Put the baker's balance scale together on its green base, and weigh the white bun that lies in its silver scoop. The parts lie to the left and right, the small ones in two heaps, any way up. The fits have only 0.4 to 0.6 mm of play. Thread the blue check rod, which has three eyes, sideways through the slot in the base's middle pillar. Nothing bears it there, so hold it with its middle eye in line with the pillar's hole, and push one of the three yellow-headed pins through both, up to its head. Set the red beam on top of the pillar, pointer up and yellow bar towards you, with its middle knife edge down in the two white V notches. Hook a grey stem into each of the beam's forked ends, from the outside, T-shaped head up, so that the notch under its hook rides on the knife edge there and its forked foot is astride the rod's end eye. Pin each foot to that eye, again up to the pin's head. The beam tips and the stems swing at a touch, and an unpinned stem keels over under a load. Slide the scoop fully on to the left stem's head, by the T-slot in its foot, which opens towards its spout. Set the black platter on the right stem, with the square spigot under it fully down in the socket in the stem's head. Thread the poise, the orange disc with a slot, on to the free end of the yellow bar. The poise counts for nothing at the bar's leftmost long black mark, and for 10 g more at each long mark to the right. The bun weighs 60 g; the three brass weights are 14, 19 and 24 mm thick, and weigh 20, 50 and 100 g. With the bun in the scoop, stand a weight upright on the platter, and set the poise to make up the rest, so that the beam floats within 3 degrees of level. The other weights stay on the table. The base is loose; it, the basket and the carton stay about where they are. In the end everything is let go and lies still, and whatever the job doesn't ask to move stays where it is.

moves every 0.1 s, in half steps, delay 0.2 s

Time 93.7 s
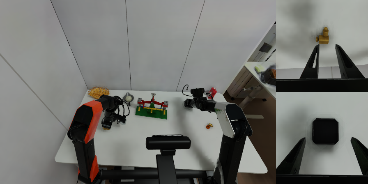C545 R601677395515573567597500478081 L451676351476597504484500401030

R502494501
R502496501
R502496501
hold
R499506507 L499516502501502498500
R497516513 L497532500
R498532522502498501500 L493550496
R498544524 L490560497498502499500
R504548524 L490554497
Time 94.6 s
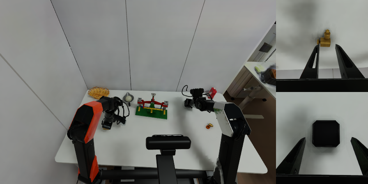C545 R601679399515571569597502477081 L450683352477597507483503402030

R505550522 L491544495
R503540518 L497524497
R501530514 L500512497
R501516508500500500460 L500504500498500499470
R501506506500500500460 L501502498498500499470
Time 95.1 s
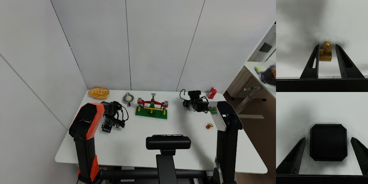C545 R602688403515572568597501477074 L449690352477597506482502402023

R499502502501500498460 L501502498498498499485
R499502502500498497460 L501502498500500500488
R499500502500498500460 L500502500500500500488
R500500500500500500460 L501502498497500500488
R500500500
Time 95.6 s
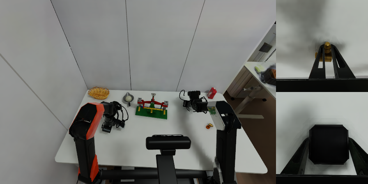C545 R602689403515572568597501478066 L449690352477597506482501402013

hold
hold
hold
R498484499 L500486500
R498468499 L502470501502500501490
R483444496 L512458505510498498490
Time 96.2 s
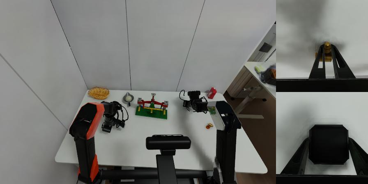C545 R602689403515572568597501478066 L449689351477597504482499402013

R468422495 L522454508515494491490
R437404485504498501490 L549458509528486482490
R419398475 L572466513537480474490
R402394468502494501490 L599466515544478459490
R397394464503494503490 L614464513548474449490
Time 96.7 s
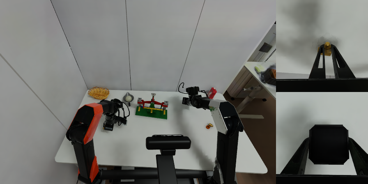C545 R591672398515574565597500477066 L460682354490598520498519402013

R391400462504496501490 L622460512547476440490
R388408460506496499490 L624458509542482433490
R382420457506492499490 L624460509532486430490
R382434457504492501490 L624462509526488428490
R397454462504494501490 L624464509517494426490
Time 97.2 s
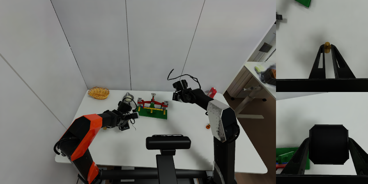C545 R565652388514573567598501479066 L491673358535578552539539416013

R410464467506494499490 L623468505513500425490
R441482477 L611474506505504431490
R459494487 L606478504501510436490
R482508493 L587482507498512449490
R494514498 L573488506498512459490
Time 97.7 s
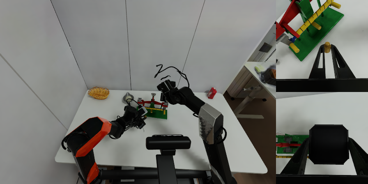C545 R549647382512572568598501482066 L520663360575538554554512417013

R501510498 L550492505496508471490
R501496498 L537494502498508480490
R501486498 L519496502500504490490
R501486498 L509494502
R501488498 L504494501
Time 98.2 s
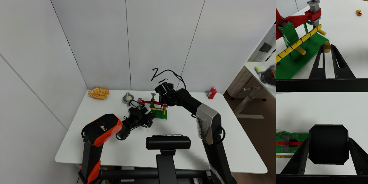C545 R549650382513573567598500482066 L529663360584525548550500413013

R500488500 L503490500
R500492500 L503490500
L503490500
L502492501
L500494500
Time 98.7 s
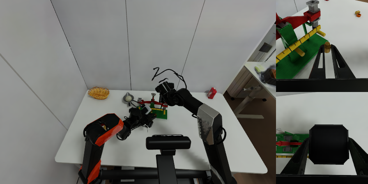C545 R549649382512572568598501482066 L530663360584524548550500413013

L500494500
hold
hold
hold
hold
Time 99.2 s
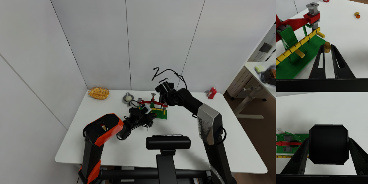C545 R549649382512572568598501482066 L530662360584524548550500413013

R498504499
R497508497
R500510497
R501510498
R503510500
R502510501
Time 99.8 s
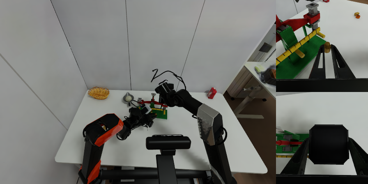C545 R549651381512572569598501482066 L530662360584524548549500413013

R500512500
R500512500
R501514498
R500514500
R500512500
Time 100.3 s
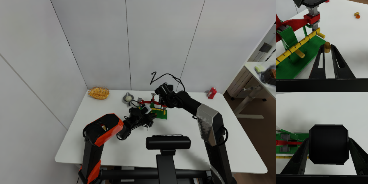C545 R549653381512572569598501482066 L530662360584524548550500413013

R502512501500500503490
R504514501
R507514501
R504520501
R502522501
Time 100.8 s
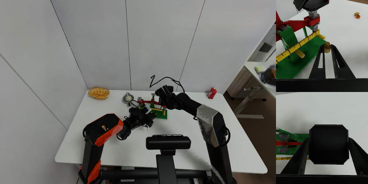C545 R548655382511571570598503482066 L530662360584524548550500413013

R502516501
R503510500
R502506501
R502504501
R502504501
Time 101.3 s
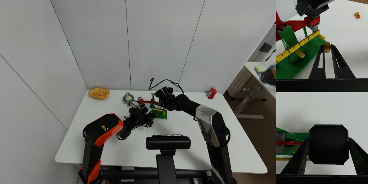C545 R549658382511571569598502482066 L530662360584524548550500413013

R503504500
R503504500
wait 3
R502502501500502500516
R502502501500502500516
R502502501500500500513
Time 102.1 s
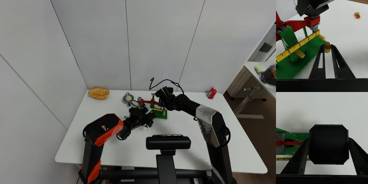C545 R549658382511571569598503482073 L530662360584524548550500413013

hold
hold
hold
hold
hold
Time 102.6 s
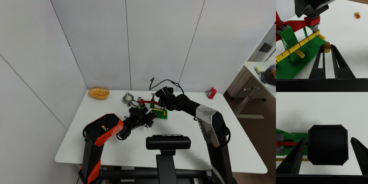C545 R549658382511571569598503482080 L530662360584524548550500413013

hold
R495490488
R492478475501500498500
R495462462
R494452456500502500500
R529460459498520499460
R558472465500536497460
R587486460499550492473
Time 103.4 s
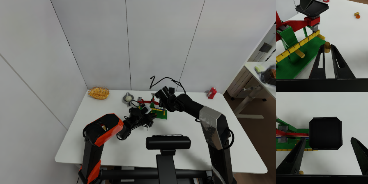C545 R552651373519572567596502471057 L530662360584524548550500413013

R605492454500558487492
R618506452504560485500 L505490507499496502490
R618518452508558484500 L511478515499492502490
R619540450508554481500 L525450526500488500490
R613558454509548479500 L535434536500484500490
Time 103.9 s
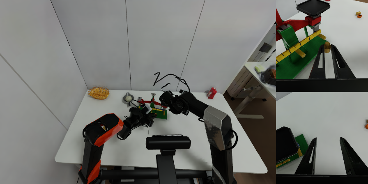C545 R578652362557564552568498427040 L531660363582526552554499416013

R608572454511542478500 L545432543501480498490
R602578455511536478500 L550438546501478498490
R592582457509530479500 L557458550500478500490
R588582459511528480500 L562474557500476500490
R571572468508520484500 L556494549500478500490
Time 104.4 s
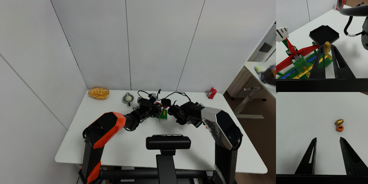C545 R603669353581547536540501408040 L542646374569525567570499428013

R557562475503514487500 L546512538499484502490
R537538489501506493500 L527530520499492502490
R525522498 L511538509
R512508502 L502530501
R506502499 L500516500
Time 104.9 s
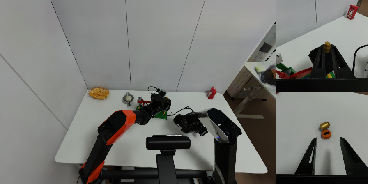C545 R613680349586540530532501405040 L549647381563525574576499435013

L500506500
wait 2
L500504500
L500508500
L500514500503500500490
L500516500504500498490
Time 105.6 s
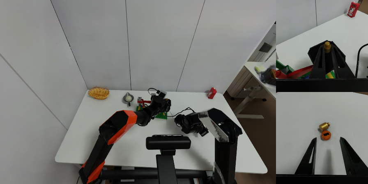C545 R614680349587540530532501405040 L549649381563525574576499436013

L500520500504500498490
L500520500504500498490
L498516499
L498514499
L500510500
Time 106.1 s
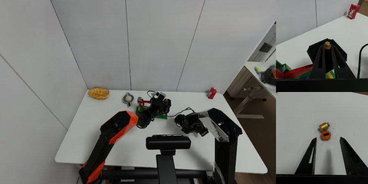C545 R614680349587540530532501405040 L549652381563521575577499436013

L500510500
L500512500
L500508500
L500506500
L500508500
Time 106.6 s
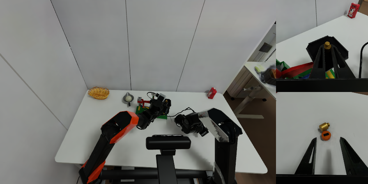C545 R614680349587540530532501405040 L549653381563521575577498436013

L500506500
L500506500
L500506500
L500504500
L500504500
L500504500
L500504500
hold
L500504500
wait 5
L500502500500500500514
L500502500500500500511
L500502500500500500507
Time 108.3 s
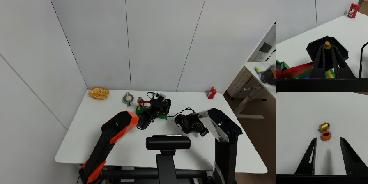C545 R614680349587540530532501405040 L549654381563521575577499436019

hold
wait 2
L490492490
L482488480
L468482460
L455476447
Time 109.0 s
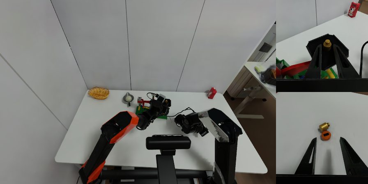C545 R614680349587540530532501405040 L547654379563521575577499436023

L435486434496488499520
L419498428493478499520
L407512431489472501510
L395518442487466503500
L387522474486460504500
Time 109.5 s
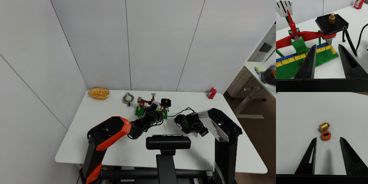C545 R614680349587540530532501405040 L531658365551529581585498448042

L384524503487460503500
L390522539489462501500
L395524561487464503500
L403520580490466502500
L411518590493468502500
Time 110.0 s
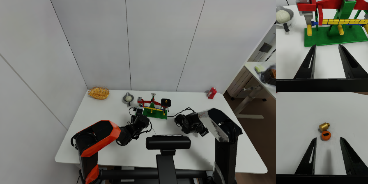C545 R614680349587540530532501405040 L501668368518544588598499481042

L421514593496472499500
L429514589496476499500
L443512575497480500500
L456510562499484502500
L476510545501492498500
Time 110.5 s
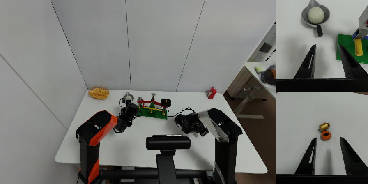C545 R614680349587540530532501405040 L485673386500549587600500500042

L490510534
L498504519
L498494512
L498488509
L499486507
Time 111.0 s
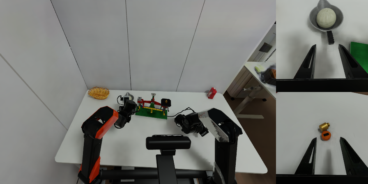C545 R614680349587540530532501405040 L482677391497550586600501503042

L499486507
L499486507
L499490507
L500492503
L500496503
hold
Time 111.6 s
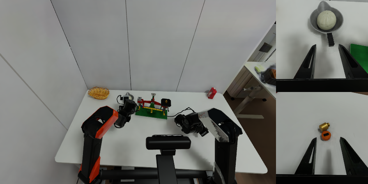C545 R614680349587540530532501405040 L482676392497549587600500503042

hold
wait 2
R510514503 L501510508
R521526509 L503522518
R534538510 L501538530
R541544510 L499550536
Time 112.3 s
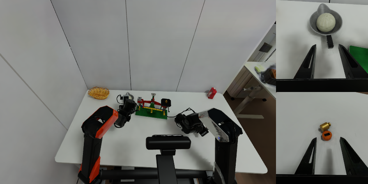C545 R616683351586540531533502406040 L483677395498548588600499503042

R537542505497500500500 L497548532
R530534504 L498542524
R516520500499502502460 L499524514497502500460
R507512498499502502460 L499510504499502502460
R501506498499500502475 L499502502500500500474
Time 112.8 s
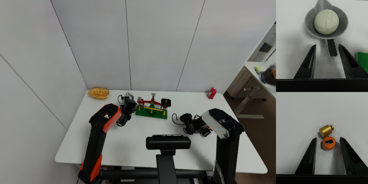C545 R622689353586540531533501406025 L483685401498549587600499502028

R500506500499500502477 L500502500500500500489
R498506499499500502477 L500502500500498500489
R500506497499500502477 L500500500500498500489
R498506499
R498506499
R498504499
R498504499
R500504500
R500504500
R498504499
R498504499
R500488500 L500484500
R499470502 L500470500
R485458506508498506490 L506440489501504498490
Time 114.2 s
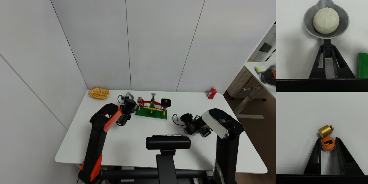C545 R623689353586540531533501406024 L482685401498549587600500503013

R473448514520496511490 L515412481504508498490
R441452524535492526490 L521388471508512496490
R415460531546488538490 L525380461509514495490
R387460536553482552490 L523382454507514495490
R373458538558478561490 L522384451507516495490
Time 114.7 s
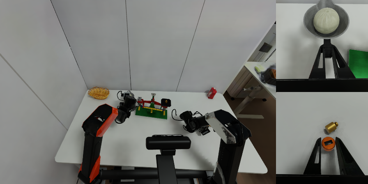C545 R612684355576551541534523409024 L484670394502552586600501497013

R366452540559474567490 L523386447507516495490
R366454537556472570490 L523388444507516495490
R368456534552470569490 L525396435507520495490
R368458531549468569490 L527404429508522496490
R375458529543464567490 L529428415507524495490
